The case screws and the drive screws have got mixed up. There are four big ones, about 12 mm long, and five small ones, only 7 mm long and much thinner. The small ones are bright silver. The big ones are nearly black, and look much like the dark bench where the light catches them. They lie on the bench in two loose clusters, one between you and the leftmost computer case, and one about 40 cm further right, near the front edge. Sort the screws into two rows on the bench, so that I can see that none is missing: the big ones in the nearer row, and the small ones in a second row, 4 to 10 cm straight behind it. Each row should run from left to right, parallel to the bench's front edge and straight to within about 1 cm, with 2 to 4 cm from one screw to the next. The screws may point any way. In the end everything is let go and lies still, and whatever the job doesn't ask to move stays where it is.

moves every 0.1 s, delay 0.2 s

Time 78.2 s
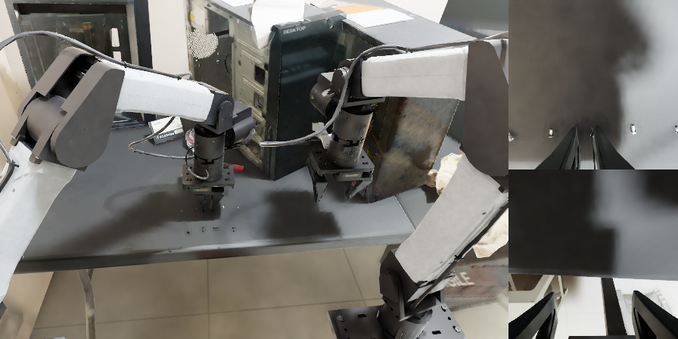C538 R544617380500600501599500514060 L484639390498600500599502512014

L501458491500500499540
L500450482500500500540
L500441471499500500528
L503428465501500498507
L505430470503499497500
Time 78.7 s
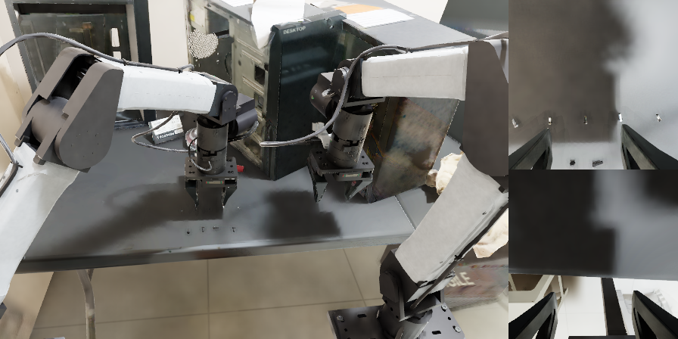C538 R544617380500600501599500514060 L485633388496600498599504511056

L502440476503498497500
L499459485502498498500
L496473490
L496477493
L497477495502498498500
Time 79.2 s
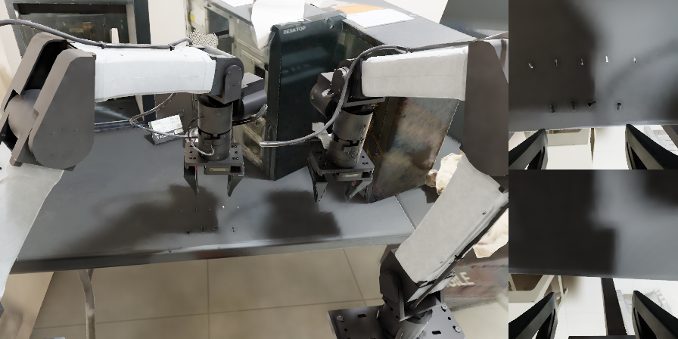C538 R544617380500600501599500514060 L487620381497600499599503510060

L498477495502498498500
L498477495502498497500
L499478496502499497500
L500482498502500497500
L501491499
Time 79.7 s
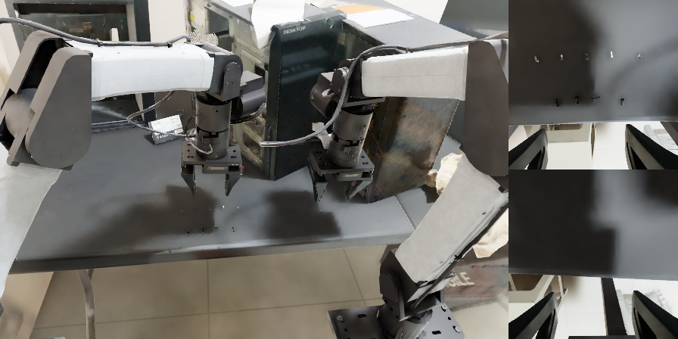C538 R544617380500600501599500514060 L486616380498600499599502512060

hold
L501504500
L501504500
L501504500
L501504501
L501504501
L500504501
L500504501
L500504501
L500504501
L500504501
L500504500
L500503500
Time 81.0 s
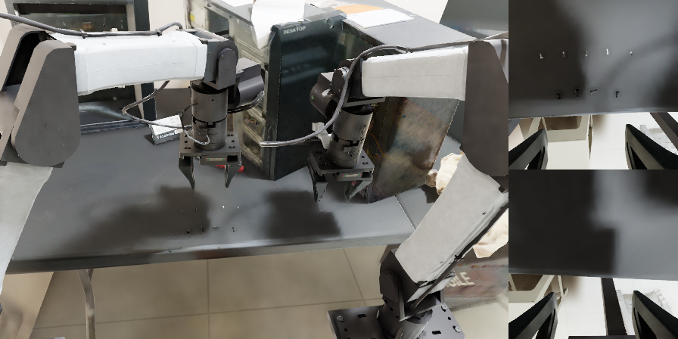C538 R544617380500600501599500514060 L486613380500600501599500512060

L500503500
L499503499
L499502499
hold
hold
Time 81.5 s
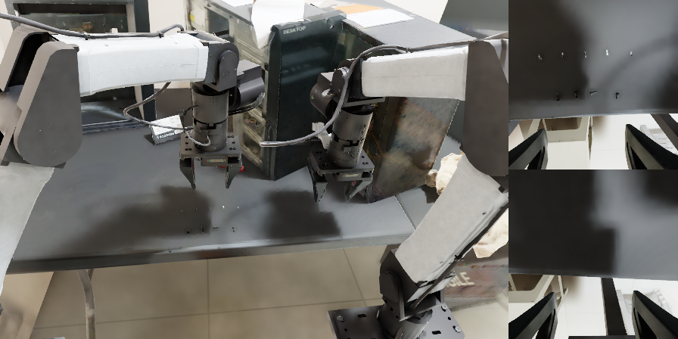C538 R544617380500600501599500514060 L486614380500600500599500512060

hold
hold
hold
hold
hold
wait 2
